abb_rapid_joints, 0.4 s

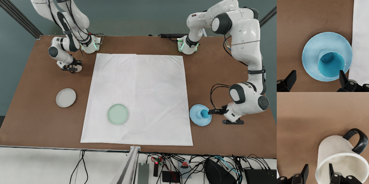R joints -8 -12 -2 -168 -8 139 -3, 242 -581 74, -29 -4 -96, 3 -100 3, 44. L joints 4 38 5 -86 -12 122 14, 699 610 140, 0 -13 -99, 2 -99 13, 88. Camera 861 54 1068, -33 -3 -94, -3 100 -2
T_ROB_R: MoveAbsJ [-8.3,-12.1,-1.5,-168.0,-7.8,138.9,-3.3], vmax, fine, tool0;
T_ROB_R: g_MoveTo 44.4;
T_ROB_L: MoveAbsJ [4.0,37.6,5.0,-86.3,-11.8,121.8,13.6], vmax, fine, tool0;
T_ROB_L: g_MoveTo 87.9;

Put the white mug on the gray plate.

T_ROB_R: MoveAbsJ [-8.3,-11.6,-2.2,-167.7,-7.9,138.7,-3.1], vmax, fine, tool0;
T_ROB_R: g_MoveTo 3.5;
T_ROB_L: g_MoveTo 88.7;
